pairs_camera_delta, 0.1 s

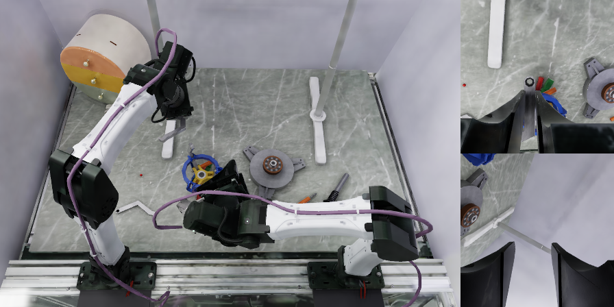R 7 47 834, -16 -57 81, -39 -72 -58, 44. L -132 -108 916, 4 -2 100, 98 -18 -4, 13. Camera 954, 4 -51 -86

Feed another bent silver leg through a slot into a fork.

R: position x=+0 y=+0 z=+0 grip=+1 | L: position x=+28 y=+18 z=-6 rotation rx=-4.3 ry=-4.3 rz=-6.4 grip=-13
